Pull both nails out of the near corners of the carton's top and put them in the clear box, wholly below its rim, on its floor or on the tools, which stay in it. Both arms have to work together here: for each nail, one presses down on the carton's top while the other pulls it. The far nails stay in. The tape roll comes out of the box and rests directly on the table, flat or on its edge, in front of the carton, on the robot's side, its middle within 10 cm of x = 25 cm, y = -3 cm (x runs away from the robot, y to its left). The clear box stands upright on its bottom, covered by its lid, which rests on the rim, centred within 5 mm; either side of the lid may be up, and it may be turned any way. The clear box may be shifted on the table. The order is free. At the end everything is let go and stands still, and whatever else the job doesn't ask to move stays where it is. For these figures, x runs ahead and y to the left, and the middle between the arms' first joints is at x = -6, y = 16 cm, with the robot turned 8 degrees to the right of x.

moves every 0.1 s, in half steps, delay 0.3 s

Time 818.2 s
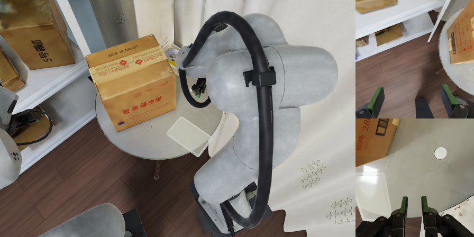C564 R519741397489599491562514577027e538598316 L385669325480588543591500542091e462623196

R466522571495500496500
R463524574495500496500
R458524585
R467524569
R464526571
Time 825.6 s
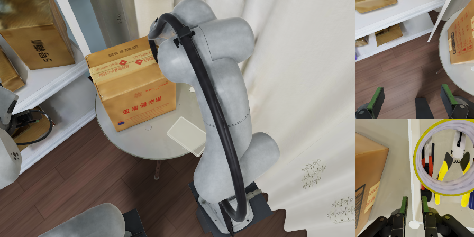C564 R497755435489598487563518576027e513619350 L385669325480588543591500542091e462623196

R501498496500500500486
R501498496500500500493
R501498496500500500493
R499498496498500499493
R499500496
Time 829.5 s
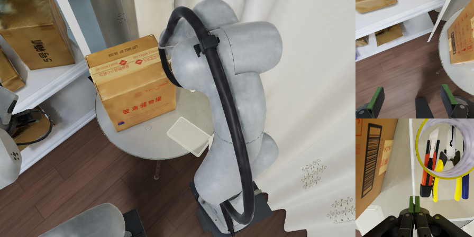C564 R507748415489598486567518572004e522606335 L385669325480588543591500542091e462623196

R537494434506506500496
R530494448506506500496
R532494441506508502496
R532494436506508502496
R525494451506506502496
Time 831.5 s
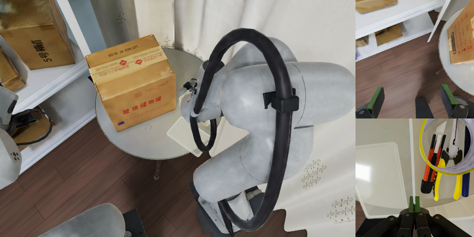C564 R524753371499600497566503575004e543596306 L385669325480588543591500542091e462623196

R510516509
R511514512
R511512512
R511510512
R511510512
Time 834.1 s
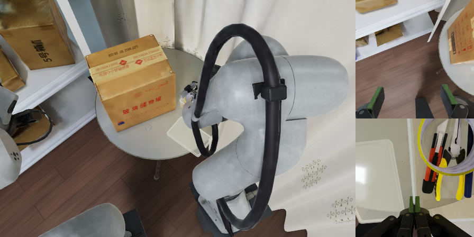C564 R525755371500600500566500575004e541597309 L385669325480588543591500542091e462623196

R499500496498500499512
R500504494
R500504494
R499504496
R499504496
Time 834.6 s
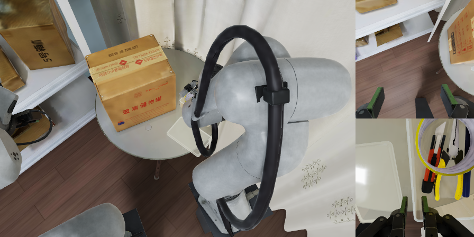C564 R525755371500600500566500575028e541596308 L385669325480588543591500542091e462623196

R501504498
R501504498
R501504498
R502504499
R502472499
R502438501
R500428508504512501500
R498426520508524500500
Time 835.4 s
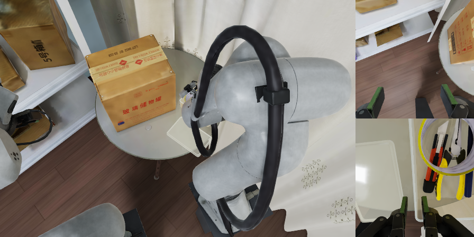C564 R525755371500600499566500575028e542596307 L385669325480588543591500542091e462623196

R501444519511538499500
R504464514511548497500
R507478511509552497500
R508488507509556497500
R508490507509556497500
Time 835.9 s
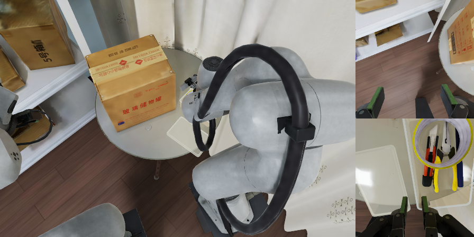C564 R524746372499600500574501567028e547596297 L385669325480588543591500542091e462623196

R508492509511558497500
R505492510513558498500
R505492512513558498500
R505492512513558498500
R505492512515558498500e495500488
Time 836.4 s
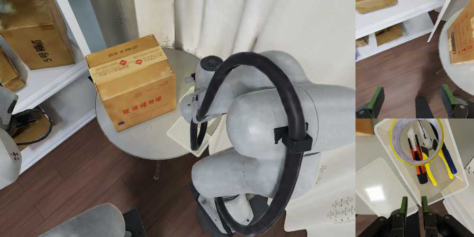C564 R524745373502600503593497538028e545596294 L385669325480588543591500542091e462623196

R505494512515558498500e493500489
R505494512515558498500
R502496513513558500500
R504496514513556500500
R504496516513556498500
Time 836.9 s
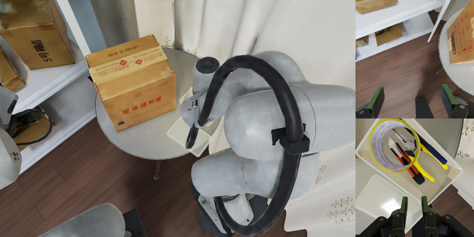C564 R523744374505600507600495502028e544596293 L385669325480588543591500542091e462623196

R504498516513556498500
R503498518511558497500
R502500520511558497500
R504500522511558497500
R503500526511556497500
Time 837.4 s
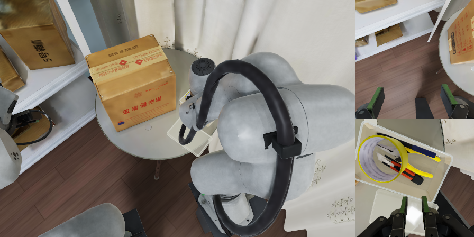C564 R523743375509599510594495466028e541596293 L385669325480588543591500542091e462623196

R503502526511556499500
R503502526509556498500
R500502527509556498500
R500502527507556496500
R498502535505540497500
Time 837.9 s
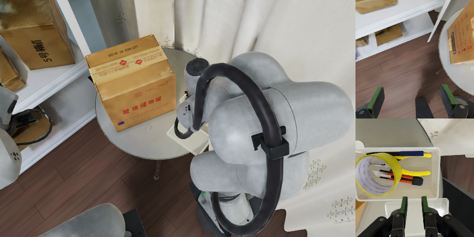C564 R523743377513598512576498435028e537596293 L385669325480588543591500542091e462623196

R497502539503524497500
R498502541501512496500
R499502537499506496500
R498504533
R497504530
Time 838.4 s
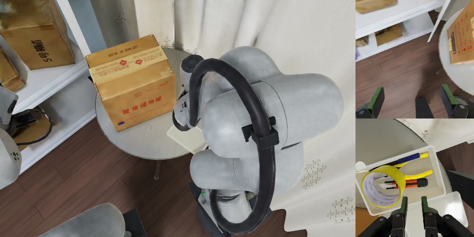C564 R522743381516598512556501417028e535596297 L385669325480588543591500542091e462623196

R497504530
R497502530
R499502525
R501504519
R502504513
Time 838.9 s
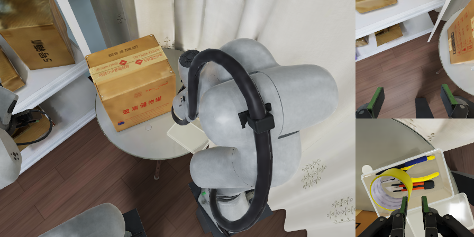C564 R521743385516598512555501416028e534596301 L385669325480588543591500542091e462623196

R505504510
R505502510
R505502510
R503502509
R500502506
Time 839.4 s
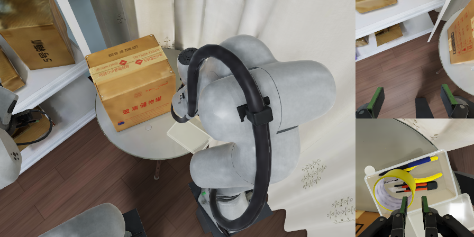C564 R520743387516598511555501416028e534596303 L385669325480588543591500542091e462623196

hold
hold
hold
hold
hold
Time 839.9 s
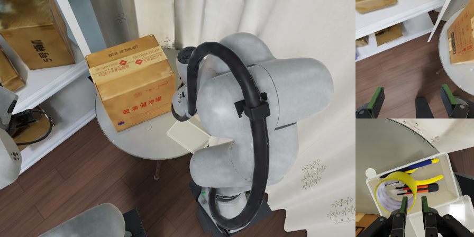C564 R521743388518598511554500416028e533596305 L385669325480588543591500542091e462623196

R502516499
R502530499
R502540501
R495540503
R492538506
R490532505
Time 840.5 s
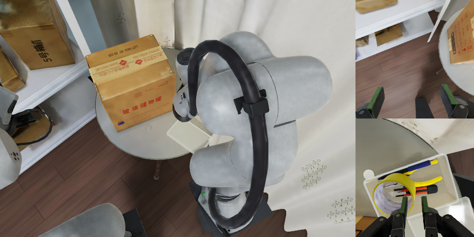C564 R522745388519597511554499416028e533596307 L385669325480588543591500542091e462623196

R490528505502500507500
R488526505502500507500
R488524505
R488524505
R491520503
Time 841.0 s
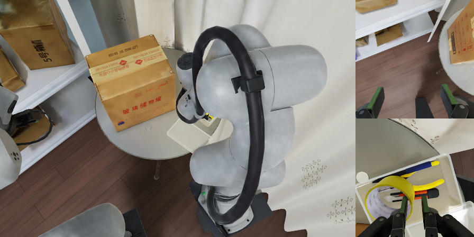C564 R522750388520597511554498416028e534597314 L385669325480588543591500542091e462623196

R491514503
R491510503
R491504503
R491502503
R491502502
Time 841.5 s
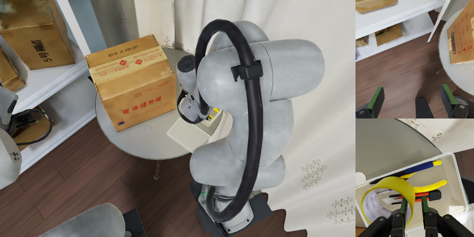C564 R522754388519598510554498416028e534598318 L385669325480588543591500542091e462623196

R494502500
R499502498
R501502496
R501502496
R501500496
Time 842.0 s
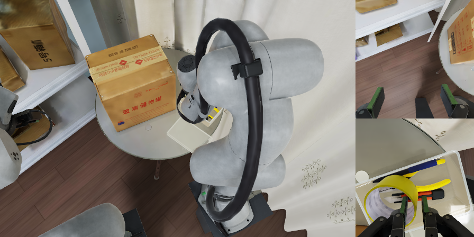C564 R521754389518598511554500416028e534599319 L385669325480588543591500542091e462623196

R501500496
R501500496
hold
hold
hold
hold
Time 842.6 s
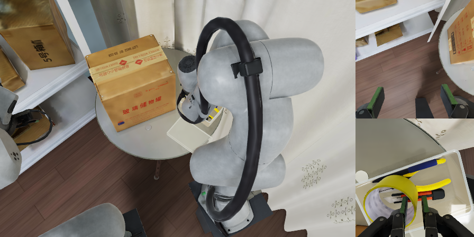C564 R521754389517598511554500416028e534599320 L385669325480588543591500542091e462623196

hold
R500498500501498498472
R500498500501498498472
R500498500501500498475
R500498500500502500486
R500498500500502500493
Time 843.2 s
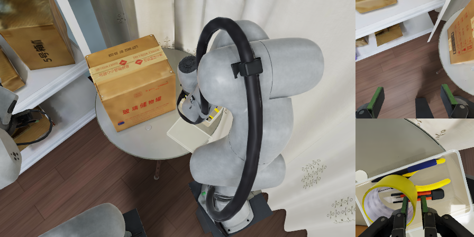C564 R521754388517598511555500416020e535599320 L385669325480588543591500542091e462623196

R500498500500502500494
R500498500500502500494
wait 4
R502466499
R504434495
R505404489
R506384481501494496494
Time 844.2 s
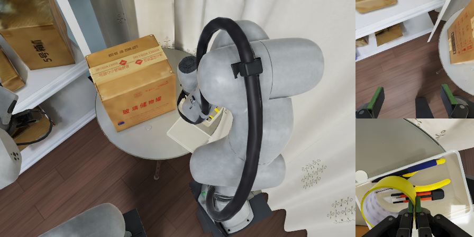C564 R521754388517598511554500416007e534598318 L385669325480588543591500542091e462623196

R492406452501498496494
R478436427501502496494
R469466409499506498494
R457486406
R447496413
